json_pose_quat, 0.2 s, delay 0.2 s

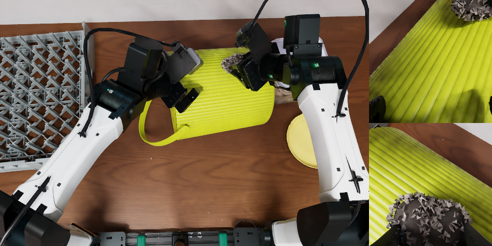R 417 -157 274, 48 52 -71, 67 -74 -8, 44. L 393 -32 260, 47 -62 -63, -82 -56 -6, 90. Camera 66 -15 885, 32 -1 -95, -3 -100 0
{"right": {"position": [0.417, -0.157, 0.274], "rotation": [0.173, -0.867, -0.319, -0.342], "gripper": 0.044}, "left": {"position": [0.393, -0.032, 0.260], "rotation": [0.177, 0.793, -0.433, 0.390], "gripper": 0.090}}

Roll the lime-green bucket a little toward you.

{"right": {"position": [0.418, -0.155, 0.279], "rotation": [0.178, -0.861, -0.323, -0.349], "gripper": 0.037}, "left": {"position": [0.393, -0.032, 0.272], "rotation": [0.169, 0.793, -0.425, 0.404], "gripper": 0.091}}
